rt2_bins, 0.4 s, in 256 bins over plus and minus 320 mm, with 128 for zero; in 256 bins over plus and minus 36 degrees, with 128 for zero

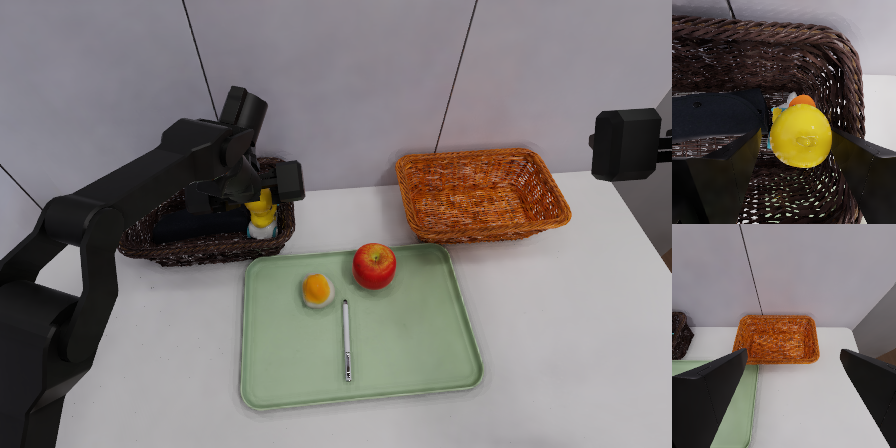R 354 -332 365, 76 0 -64, -1 -100 0, 85. L 532 116 106, 41 -9 -91, 0 -100 10, 61. Camera 54 25 667, 59 -6 -80, -11 -99 0

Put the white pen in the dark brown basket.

0 128 128 128 128 128 128 3 127 128 135 128 128 128 75
